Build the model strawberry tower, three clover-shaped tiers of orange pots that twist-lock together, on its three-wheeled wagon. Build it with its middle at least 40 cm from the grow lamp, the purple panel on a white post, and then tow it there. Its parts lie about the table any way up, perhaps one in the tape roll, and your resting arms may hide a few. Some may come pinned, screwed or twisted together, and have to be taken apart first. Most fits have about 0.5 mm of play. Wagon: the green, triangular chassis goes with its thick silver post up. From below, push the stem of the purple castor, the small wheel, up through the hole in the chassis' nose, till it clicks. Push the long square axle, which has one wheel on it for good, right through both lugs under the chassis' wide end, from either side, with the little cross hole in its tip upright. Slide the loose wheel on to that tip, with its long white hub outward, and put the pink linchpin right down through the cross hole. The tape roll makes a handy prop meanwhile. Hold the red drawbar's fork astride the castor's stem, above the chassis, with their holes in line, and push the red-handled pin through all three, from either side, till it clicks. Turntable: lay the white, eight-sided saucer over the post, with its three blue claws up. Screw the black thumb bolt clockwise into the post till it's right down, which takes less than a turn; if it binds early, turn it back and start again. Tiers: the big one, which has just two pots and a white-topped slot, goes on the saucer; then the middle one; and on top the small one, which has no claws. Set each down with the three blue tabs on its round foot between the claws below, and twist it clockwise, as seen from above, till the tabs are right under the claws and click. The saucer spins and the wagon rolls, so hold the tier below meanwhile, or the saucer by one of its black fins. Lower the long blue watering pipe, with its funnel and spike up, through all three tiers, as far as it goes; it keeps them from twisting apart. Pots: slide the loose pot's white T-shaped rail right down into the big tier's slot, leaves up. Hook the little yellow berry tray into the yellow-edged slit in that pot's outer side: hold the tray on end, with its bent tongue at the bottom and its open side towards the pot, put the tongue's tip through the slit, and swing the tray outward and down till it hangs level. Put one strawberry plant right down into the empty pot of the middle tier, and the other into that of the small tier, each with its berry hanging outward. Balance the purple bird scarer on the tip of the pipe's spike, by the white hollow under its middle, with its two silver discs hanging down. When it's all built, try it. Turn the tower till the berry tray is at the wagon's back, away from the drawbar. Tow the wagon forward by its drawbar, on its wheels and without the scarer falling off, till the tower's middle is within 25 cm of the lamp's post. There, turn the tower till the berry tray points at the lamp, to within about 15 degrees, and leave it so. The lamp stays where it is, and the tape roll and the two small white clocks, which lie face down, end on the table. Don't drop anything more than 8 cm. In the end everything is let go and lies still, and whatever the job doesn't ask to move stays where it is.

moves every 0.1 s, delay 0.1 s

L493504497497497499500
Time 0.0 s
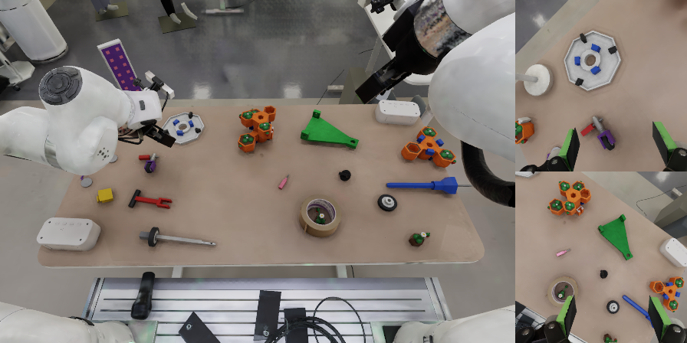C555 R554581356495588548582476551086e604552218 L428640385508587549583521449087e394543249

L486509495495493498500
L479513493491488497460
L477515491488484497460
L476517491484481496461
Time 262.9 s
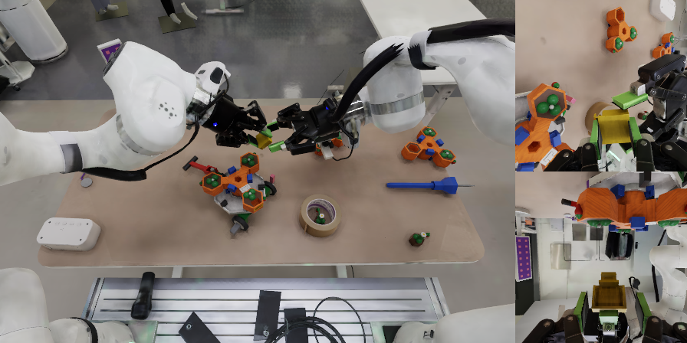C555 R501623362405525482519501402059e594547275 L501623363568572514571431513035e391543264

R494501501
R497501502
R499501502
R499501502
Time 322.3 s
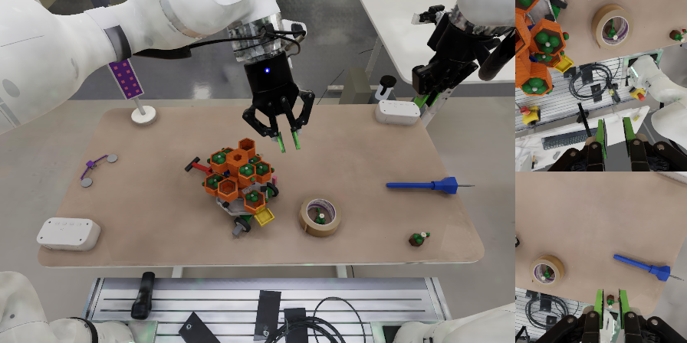C555 R596604367498600500598502521021e606544249 L518600335525587458597474503024e417549279

R529509477 L551505490514512505500
R515514481 L544520492514511505500
R508514485 L538532494514512505500
R502509493 L521547497513512504500
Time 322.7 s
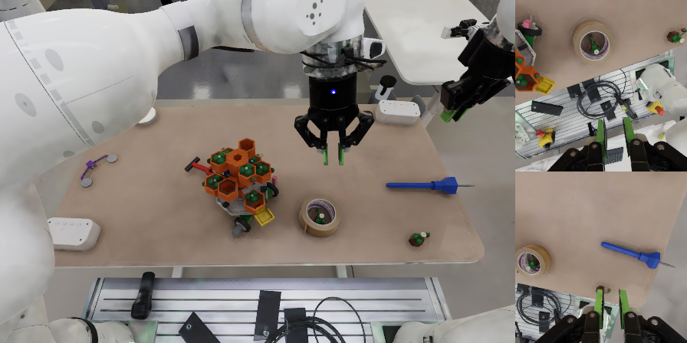C555 R603608359498600500598502521021e608545240 L537609330512595473596482480024e429554281

R501503499 L510552501513511504500
L500557504513510503500
L499557502512510503500
L499555501510509503500e499499499
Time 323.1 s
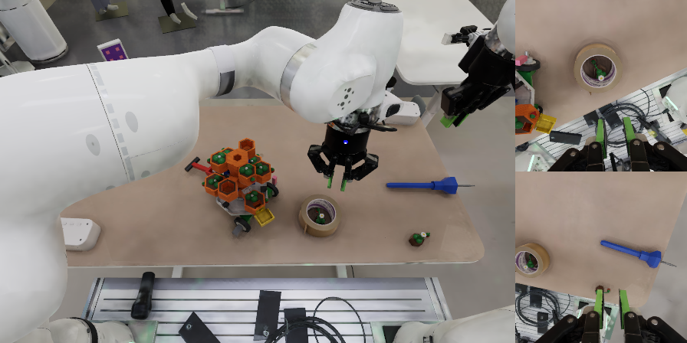C555 R604608358498600500598502521021e609546238 L539632329504599488592492463024e433556280

L499553503509508502500e502501502
L500545504508506501500
L500538502507505501500
L501527501504503501500
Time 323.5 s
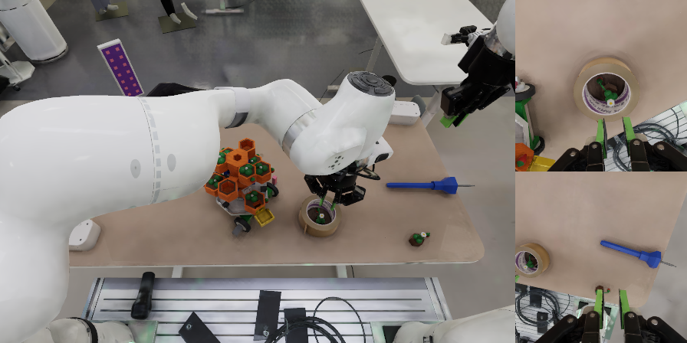C555 R604609358498600500598502521021e609546239 L539652330500600498588499453024e434556280

L500522502
L500511503
L500502502
L501496501
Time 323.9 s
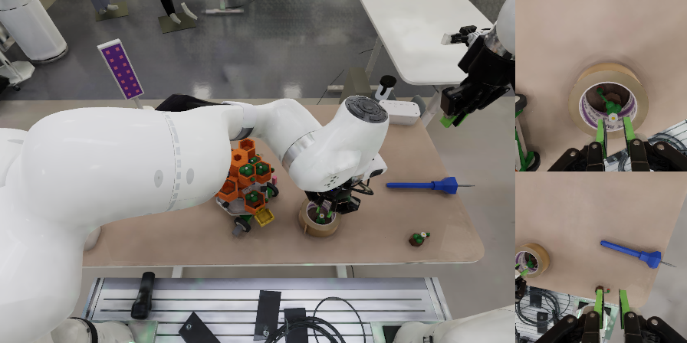C555 R604609358498600500598502521021e609546239 L539658330500600499588500452024e436557280

L500497501
hold
L500498501
hold
hold
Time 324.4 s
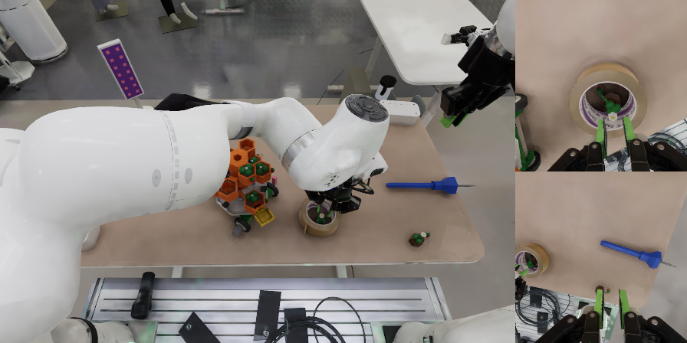C555 R604609358498600500598502521021e609546239 L539657330500600499588500452024e436557280

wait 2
L500494501501501500500
L500488501
L500496500
L500508499
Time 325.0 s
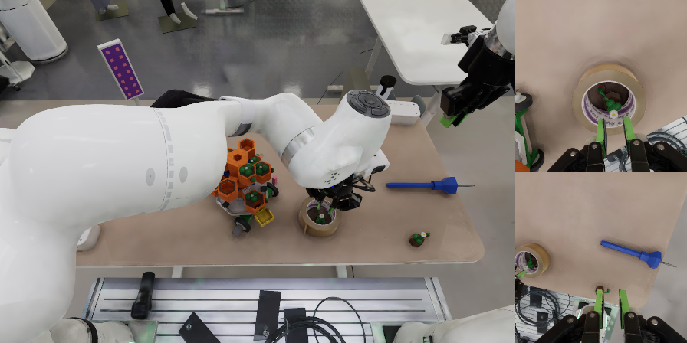C555 R604609358498600500598502521021e609546239 L539654331500600500587500452024e435557280

L501513500
L502505500
L501498500
hold
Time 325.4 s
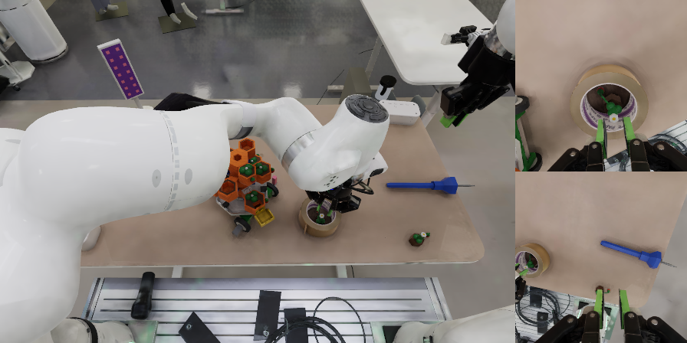C555 R604609358498600500598502521021e609546239 L539657331500600500587500452024e436557280

hold
hold
L500507500
L500514500
L501512500
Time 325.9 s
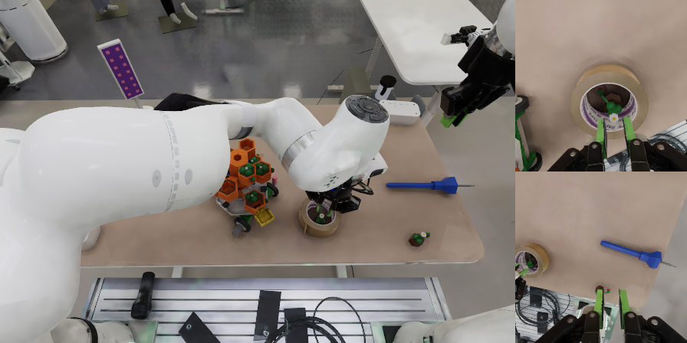C555 R604609358498600500598502521021e609546239 L539660330499600500587500451024e436557280

L501509501
L500506501
L500510500
L500510500
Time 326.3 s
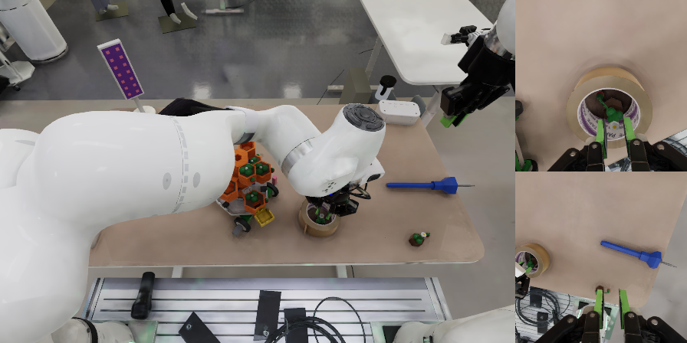C555 R604609358498600500598502521021e609546239 L539664330500600500587500451024e437558280

L500505501
L500504501
L500506501
L501508500
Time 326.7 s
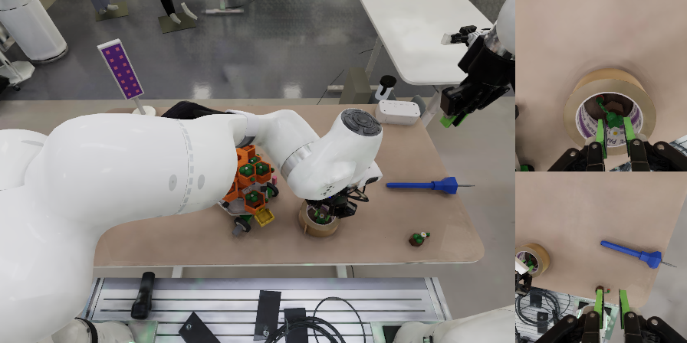C555 R604609358498600500598502521021e609546239 L539666331500600500587500451024e438559281

L501506500
hold
hold
hold
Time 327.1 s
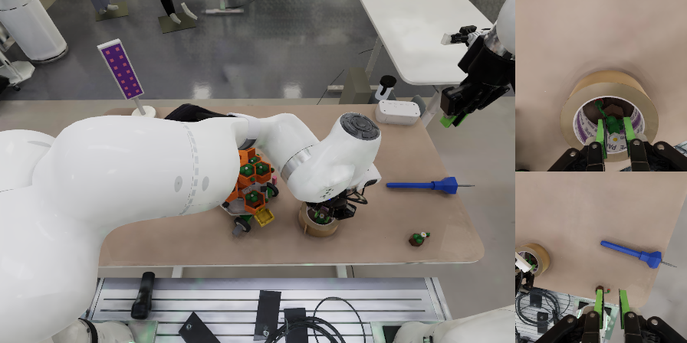C555 R604609358498600500598502521021e609546239 L539667331500600500587500451024e438559281

hold
L500500500500500500476
L499500500500501500476
L500500500500501500478
L500500500500500500487
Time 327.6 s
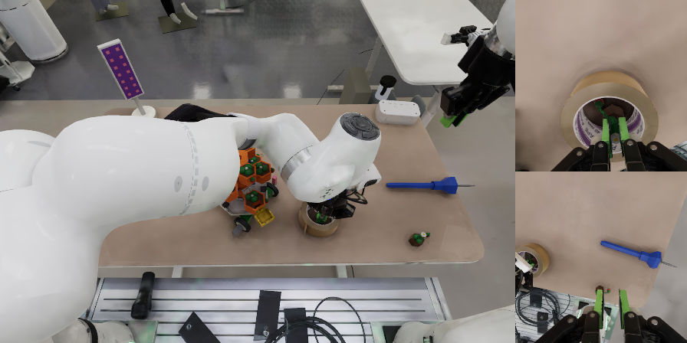C555 R604609358498600500598502521021e609546239 L539667331500600500587500451012e438559281

L500500500500500500488
L500500500500500500488
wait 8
L500479500
L500459500
